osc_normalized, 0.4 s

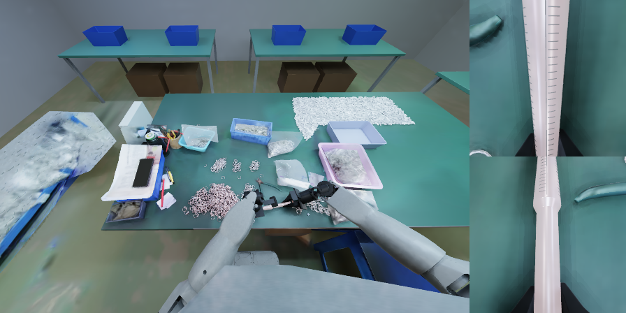R 376 -200 14, -12 74 -66, 99 16 0, 16. L 350 -47 13, 4 -17 -99, -99 -17 -1, 15. Base. Camera 160 59 763, 57 0 -82, -1 -100 0

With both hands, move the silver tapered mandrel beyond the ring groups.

[-0.022, 0.019, 0.077, -0.015, 0.034, 0.007, 0.87, -0.023, 0.018, 0.073, 0.010, 0.044, -0.009, 1.00, 0.000, 0.000, 0.000]
